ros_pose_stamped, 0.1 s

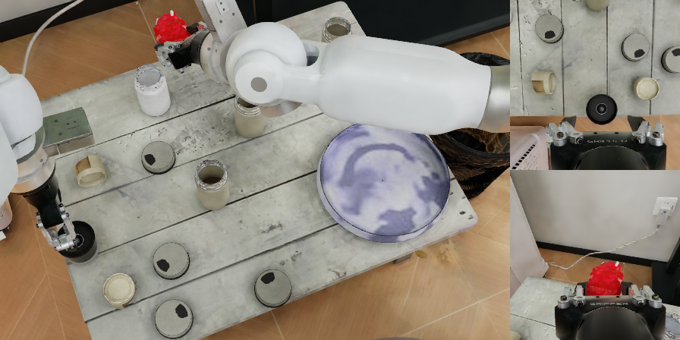R 754 27 487, 77 19 -60, 24 -97 0, 51. L 550 272 414, 1 0 -100, -100 1 -1, 81. Camera 123 156 1265, 42 -18 -89, -39 -92 0
right_pose: {position: {x: 0.7538, y: 0.0267, z: 0.4870}, orientation: {x: -0.889, y: -0.110, z: -0.442, w: 0.053}}
right_gripper: {position: 0.0512}
left_pose: {position: {x: 0.5502, y: 0.2725, z: 0.4140}, orientation: {x: -0.704, y: 0.711, z: -0.003, w: 0.002}}
left_gripper: {position: 0.0813}

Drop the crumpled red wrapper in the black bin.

right_pose: {position: {x: 0.7419, y: 0.0057, z: 0.5032}, orientation: {x: -0.889, y: -0.107, z: -0.442, w: 0.052}}
right_gripper: {position: 0.0114}
left_pose: {position: {x: 0.5487, y: 0.2738, z: 0.4121}, orientation: {x: -0.703, y: 0.711, z: -0.002, w: 0.001}}
